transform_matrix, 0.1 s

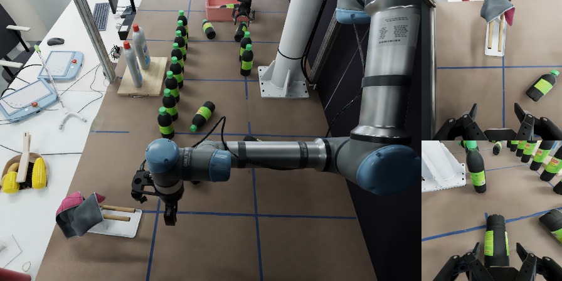R 211 -474 70, 13 49 -86, 97 -25 0, 88. L 505 852 214, 2 2 -100, -2 -100 -2, 88. Camera 381 1143 993, 2 -58 -81, -100 -2 0
right matrix: 0.220 0.967 0.128 0.211 0.835 -0.255 0.487 -0.474 0.504 0.000 -0.864 0.070; gripper: 0.088
left matrix: 1.000 -0.019 0.021 0.505 -0.019 -1.000 0.018 0.852 0.020 -0.019 -1.000 0.214; gripper: 0.088

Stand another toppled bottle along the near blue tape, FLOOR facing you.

right matrix: 0.224 0.966 0.128 0.209 0.835 -0.258 0.485 -0.474 0.502 -0.001 -0.865 0.025
